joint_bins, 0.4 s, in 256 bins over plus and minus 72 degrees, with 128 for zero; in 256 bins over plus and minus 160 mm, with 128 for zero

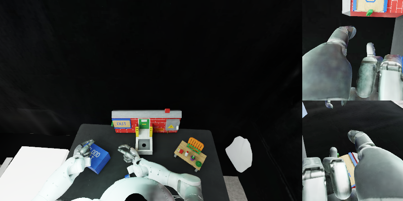R joints 50 -14 6 76 -16 -24 18, 436 171 146, 13 96 27, -70 -10 71, 36, tips -54 -68 200, -51 -114 199, -26 -72 102, -8 -80 92, 10 -88 83. L joints -15 -68 91 112 -16 -30 -11, 463 353 200, 75 -65 -12, 36 56 -75, 36, tips -47 75 194, -45 119 194, -23 77 100, -6 82 91, 13 89 80. Camera -47 -36 1183, 68 -1 -73, 2 -100 3

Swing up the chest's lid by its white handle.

128 128 128 128 128 128 128 102 128 128 128 128 128 128 128 128 128 128 128 128 128 128 128 69 138 162 140 94 116 153 98 128 128 128 128 128 128 128 128 128 128 128 128 128 128 128
